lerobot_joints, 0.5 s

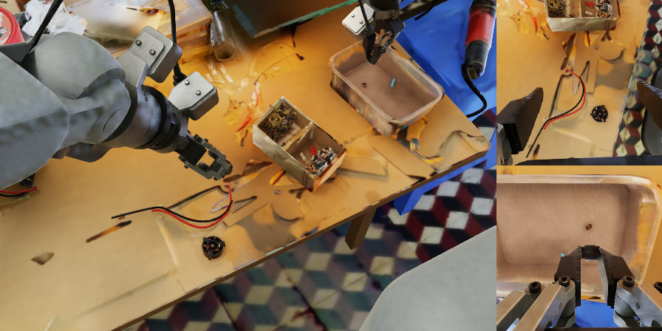R joints 31 53 -91 63 19 -12 -66, 577 -314 91, 1 -8 -100, 99 17 0, 18. L joints -70 -48 121 -114 -90 19 18, 430 91 225, 16 -44 -88, -94 -34 0, 79. Camera 29 231 845, 48 -25 -84, -45 -89 0
{"right_j1.pos": 31.1, "right_j2.pos": 52.6, "right_j3.pos": -91.3, "right_j4.pos": 62.6, "right_j5.pos": 18.8, "right_j6.pos": -12.1, "right_j7.pos": -65.8, "right_grip.pos": 18, "left_j1.pos": -69.8, "left_j2.pos": -48.3, "left_j3.pos": 120.8, "left_j4.pos": -114.3, "left_j5.pos": -89.7, "left_j6.pos": 19.5, "left_j7.pos": 18.1, "left_grip.pos": 79}

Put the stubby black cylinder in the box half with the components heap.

{"right_j1.pos": 32.5, "right_j2.pos": 53.8, "right_j3.pos": -91.1, "right_j4.pos": 73.4, "right_j5.pos": 18.4, "right_j6.pos": -19.6, "right_j7.pos": -64.1, "right_grip.pos": 0, "left_j1.pos": -69.8, "left_j2.pos": -48.3, "left_j3.pos": 120.8, "left_j4.pos": -114.3, "left_j5.pos": -89.7, "left_j6.pos": 19.5, "left_j7.pos": 18.1, "left_grip.pos": 80}
